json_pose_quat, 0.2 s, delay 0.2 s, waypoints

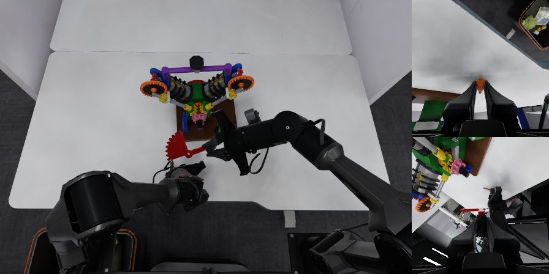R 235 -15 215, 6 71 -71, -75 -43 -49, 18. L 223 86 17, 42 25 -87, -51 86 -1, 16. Camera -1 3 849, 39 -1 -92, 1 -100 2
{"right": {"position": [0.235, -0.015, 0.215], "rotation": [0.359, -0.836, 0.393, 0.135], "gripper": 0.018}, "left": {"position": [0.223, 0.086, 0.017], "rotation": [0.246, -0.257, 0.932, 0.065], "gripper": 0.016}}

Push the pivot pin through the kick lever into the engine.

{"right": {"position": [0.245, -0.035, 0.205], "rotation": [0.375, -0.849, 0.353, 0.115], "gripper": 0.000}, "left": {"position": [0.223, 0.086, 0.032], "rotation": [0.246, -0.252, 0.934, 0.064], "gripper": 0.000}}
